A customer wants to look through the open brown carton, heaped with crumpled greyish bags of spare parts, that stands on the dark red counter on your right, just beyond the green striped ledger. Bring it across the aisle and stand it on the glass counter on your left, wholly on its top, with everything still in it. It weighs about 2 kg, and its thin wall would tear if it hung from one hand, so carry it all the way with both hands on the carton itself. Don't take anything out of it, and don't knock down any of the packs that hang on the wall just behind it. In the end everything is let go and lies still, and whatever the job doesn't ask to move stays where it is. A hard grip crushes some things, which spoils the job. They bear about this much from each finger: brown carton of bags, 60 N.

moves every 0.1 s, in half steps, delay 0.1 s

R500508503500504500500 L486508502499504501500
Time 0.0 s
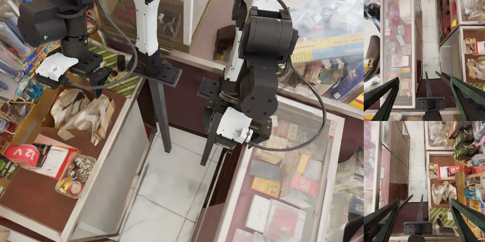C568 R436641327484588456406499534098 L526642296484589457406501535098

R500516508500510500500 L472518505499508501500
R499530517500520500500 L443530510497516506500
R502534526499528499500 L422536516493522507500
R503546535497538500500 L394548525491528511500
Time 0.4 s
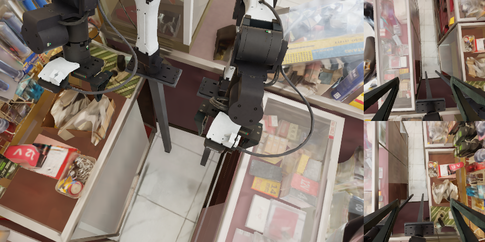C568 R435646328483589458408500538098 L520648296481589459409500541098

R502558540499546499500 L379558532491532514500
R500568544500552497492 L369568535494534514492
R496570545499556499492 L366574535494534514492
R493570548499558499486 L363576538495534513486
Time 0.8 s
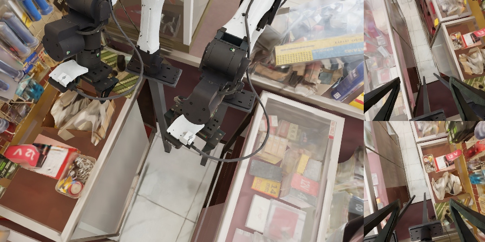C568 R436658334476590463417501556093 L498660299467586460420497560093

R491570549499558499489 L366576538495534513490
R487570548497560500482 L364582537497536511483
R487570548497560500487 L364588537498536507488
R486570549497560500479 L363590541498538507480
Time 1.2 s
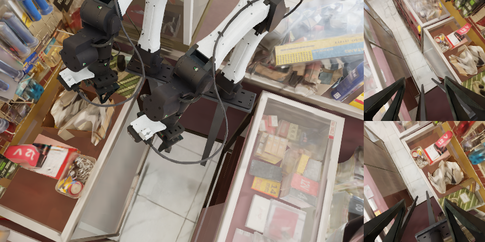C568 R435672341468591473436501577071 L474673304452580464435495576073

R483568549497558500485 L363588544498540510486
R479568550499558501478 L363588547498540510480
R476570553499560501485 L363588549500542508486
R473570556499560501481 L361586554498546507482
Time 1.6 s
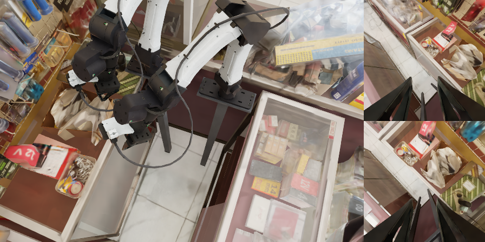C568 R433685348464592483458501591043 L450688309440575473452494587046

R471570557499560501488 L358582553495546510488
R467568558499558501489 L347564550491548514490
R466570560501556501494 L339550550491548517495
R463572562503552500500 L338548553491548517500
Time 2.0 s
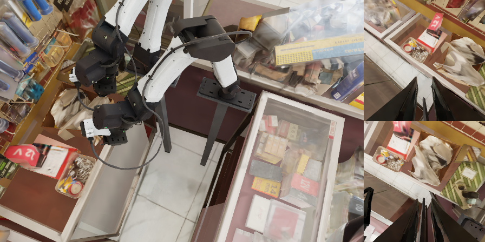C568 R429698356461592493487502599024 L429707317434574486472494596028

R461574564504550499500 L340550557491546520500
R457570565504546499500 L345548560492544518500
R456568564504542499500 L349546565491542517500
R456560561504534499500 L364536562492536515500
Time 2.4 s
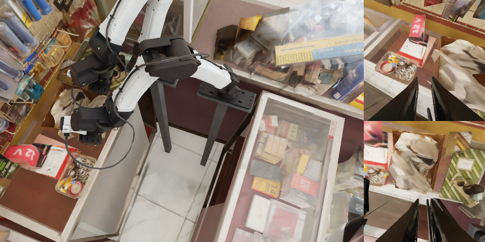C568 R421710365461592504514502599022 L405720325429570498493495600027

R457552557504528496500 L376528561494532517500
R462542550504518496500 L398516555494526514500
R465536538504510496500 L415512550497520511500
R474526527 L435506542497516508500
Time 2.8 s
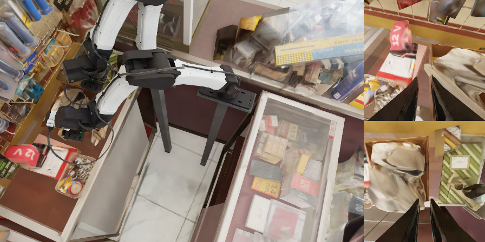C568 R414718373463592511530501595022 L389728332426567505505498600027

R481520521 L448502535498512507500
R486508511 L465496524500510506500
R493502504 L475490518500508506500
R494500500 L483488514498506504500
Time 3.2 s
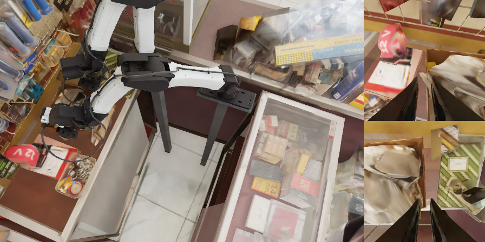C568 R410722377465593513532499595022 L382730336425566508509498600027

R494498500 L483488514498506504500
R494498500 L483488514498506504500
R494498500 L481488512500506506500
R496498498 L487490512498506504500
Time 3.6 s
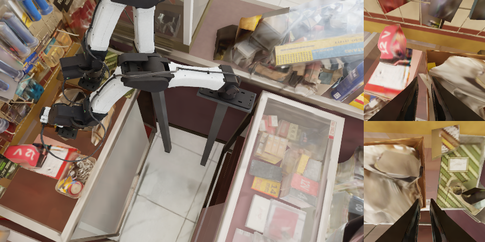C568 R410722378465593513531498595022 L381730337425565508509499600027

R496498498 L494498508
R496498498 L497502506
R496498498
R496498498
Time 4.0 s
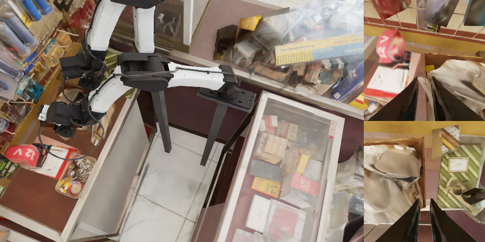C568 R410722377465593513531499595022 L380729338424564509512499599027

R496498498
R496498498
R496496498
R496496498
R496496498
R497498500
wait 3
R490506504 L492504500500500500491
R478514509 L482510501500498500491
R468530513 L470524503500496497495
R467542517501494499500 L466536505502494496500
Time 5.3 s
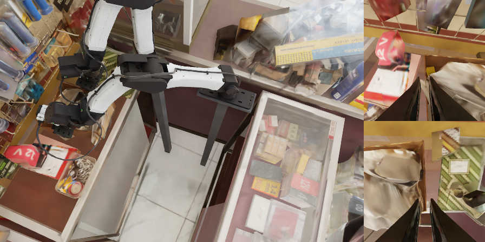C568 R407723378464592513532500595022 L377730338424564510512499599019

R475550515500494497500 L466540502500494497500
R484552512502492496500 L469540496500492497500
R493552507500494494500 L473536492499492496500
R498552504500494494500 L476530492499492496500
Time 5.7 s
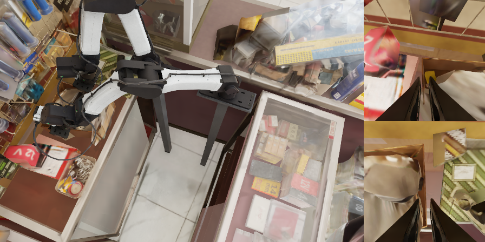C568 R401731381463592512531500595022 L372736340425566510513499599018

R503548503 L479526492499492496500
R506544503 L483528494499492496500
R510540505 L489530494500494494500
R511538503 L493534493499494493500
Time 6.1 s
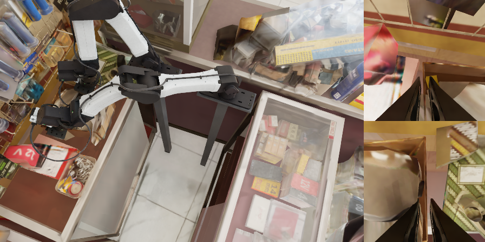C568 R399738381462592511530501596022 L368739340426567510512499599018

R514532503502500496492 L496534493500494494500
R514528503502500496492 L499534493499494496500
R516520502 L503532494500494494500
R518516502500500494500 L507530496500494494500
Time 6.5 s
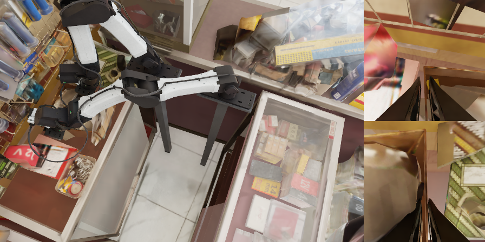C568 R398742381462592511530501595015 L365741340426567510512499599018

R518512502500498494500 L509528495500494494500
R517512501500498494500 L511528495499494493500
R518510499500498494500 L510528496500494494500
R518510499500500494500 L510528496500494494500
